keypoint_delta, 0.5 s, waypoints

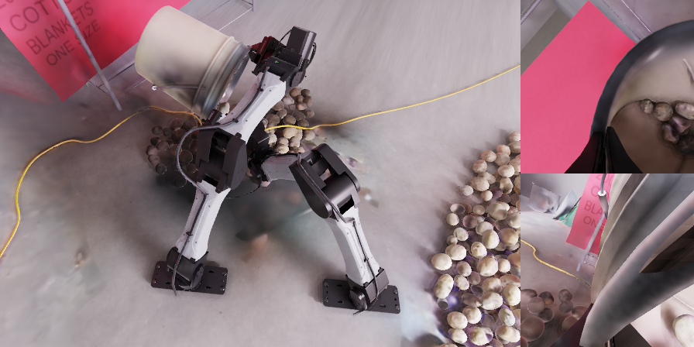R -152 660 558, -84 -9 54, 52 -42 74, 6. L -15 537 705, -60 22 77, -46 69 -56, 5. Camera 848, 2 87 49, 100 -2 0

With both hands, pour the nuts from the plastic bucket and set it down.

R513502490500471490493480483 L525536507482478488480489485
